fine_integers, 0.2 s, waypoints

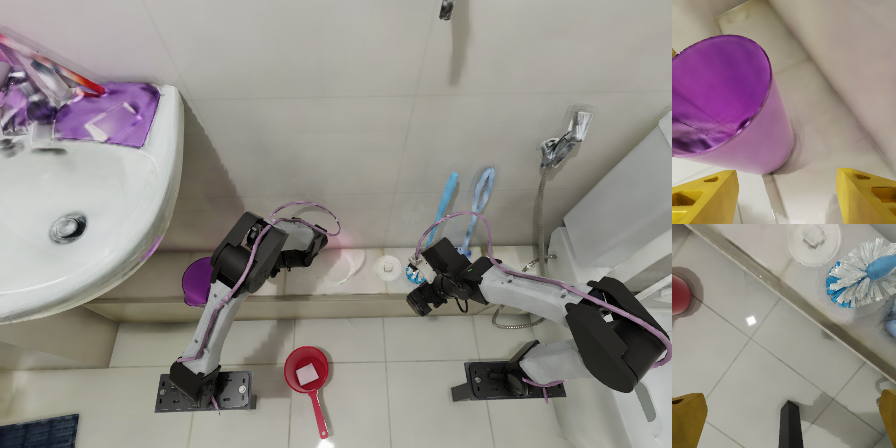R 217 -187 252, 23 17 -96, 60 -80 0, 91. L 341 272 194, 21 81 -54, 90 -38 -22, 50. Camera -81 46 1185, 47 -1 -88, -3 -100 -1
21668,-18721,25200,-28640,-9582,-4226,9066,34053,27151,19438,-19741,-11536,-8772,4955

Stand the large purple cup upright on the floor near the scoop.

21685,-18697,25264,-28674,-9472,-4396,9114,33998,27964,20340,-19482,-10948,-8745,4916
